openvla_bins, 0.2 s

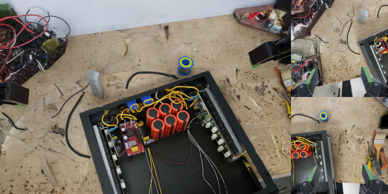R 271 -85 576, -7 15 99, 96 -26 10, 87. L -272 6 494, -4 16 99, 100 3 3, 87. Camera 771, 0 -49 -87

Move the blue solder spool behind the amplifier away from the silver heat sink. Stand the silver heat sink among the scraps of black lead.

114 119 145 123 128 125 254 141 115 143 123 130 132 255
